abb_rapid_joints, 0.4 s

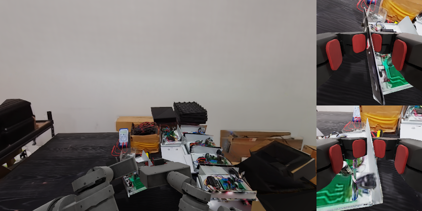R joints 150 -104 19 71 2 -66 -117, 788 51 89, 82 34 -46, 35 -93 -6, 2. L joints -129 -104 160 -103 20 115 -85, 721 176 95, 79 8 -61, 27 -94 23, 2. Torso joints 396. Base. Camera 116 1 606, 96 1 -28, 2 -100 3
T_ROB_R: MoveAbsJ [150.4,-104.1,18.7,71.4,1.5,-65.6,-116.8], vmax, fine, tool0;
T_ROB_R: g_MoveTo 2.0;
T_ROB_L: MoveAbsJ [-129.4,-103.9,159.8,-102.7,20.1,114.6,-85.3], vmax, fine, tool0;
T_ROB_L: g_MoveTo 2.2;
Set_torso [396.3];
Set_base [0.0,0.0,0.0];

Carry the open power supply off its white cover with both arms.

T_ROB_R: MoveAbsJ [149.4,-104.9,17.5,68.8,0.9,-62.2,-116.1], vmax, fine, tool0;
T_ROB_R: g_MoveTo 0.0;
T_ROB_L: MoveAbsJ [-126.3,-103.9,159.1,-104.2,23.6,115.3,-83.5], vmax, fine, tool0;
T_ROB_L: g_MoveTo 0.6;
